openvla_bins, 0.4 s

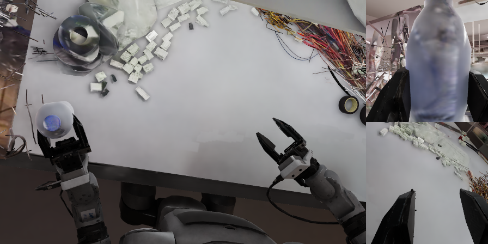R 189 16 819, -70 -71 8, 61 -65 -45, 45. L -227 -2 661, -12 -80 -58, 92 -31 23, 49. Camera 869, 21 11 -97

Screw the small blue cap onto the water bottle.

128 128 128 128 128 128 144 128 128 128 128 128 128 16
